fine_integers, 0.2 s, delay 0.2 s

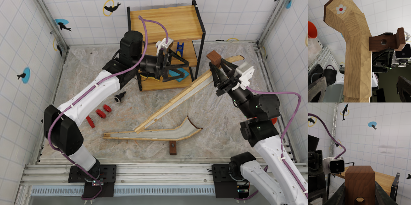R 252 -167 430, 74 58 34, 57 -81 13, 30. L 265 -70 384, -17 -98 -10, -23 -5 97, 84. Camera -179 5 951, 49 3 -87, 0 -100 -4
25154,-16723,42973,-14674,-6172,-22000,2994,26459,-6966,38448,16337,-3279,395,8380

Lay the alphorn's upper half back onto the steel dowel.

23825,-18179,45545,-13379,-5144,-23527,1610,25448,-8213,39304,15762,-3733,-716,8509
